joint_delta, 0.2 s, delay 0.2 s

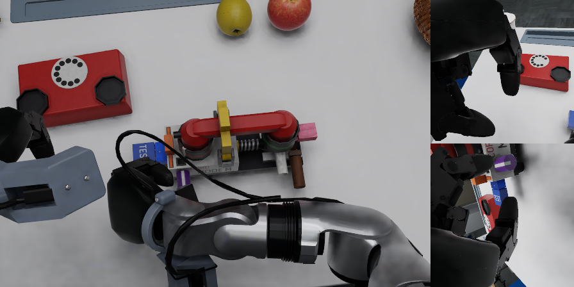R joints -46 -5 74 5 -86 -2 39, 239 80 73, 55 -37 -75, 8 91 -40, 42, tips 3 58 129, 1 108 124, -41 42 60. L joints -15 103 -24 -36 -27 39 0, 243 214 183, -17 -17 -97, -98 12 15, 38, tips 4 -60 120, 0 -112 126, -40 -49 61. Camera 54 30 776, 34 -3 -94, -8 -100 0

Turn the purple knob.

R414563576601511412546497t500500500i500500500m500500500 L499499500500500501500506t500500500i500501500m500500500
